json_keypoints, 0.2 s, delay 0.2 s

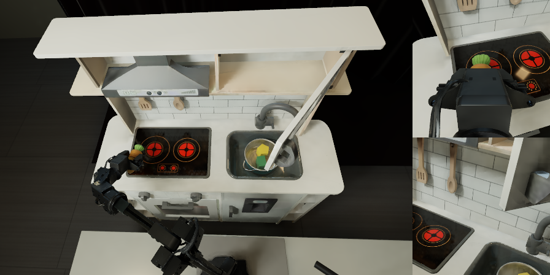R 323 262 146, 80 -25 -54, -30 -96 0, 37. Camera 0 -1 797, 50 5 -86, -1 -100 -7
{"arm": {"points": [226.5, 291.5, 211.1, 331.1, 289.0, 146.0, 314.3, 235.0, 145.7]}}

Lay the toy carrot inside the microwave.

{"arm": {"points": [227.1, 221.0, 255.7, 327.9, 193.5, 195.8, 320.1, 175.2, 194.5]}}
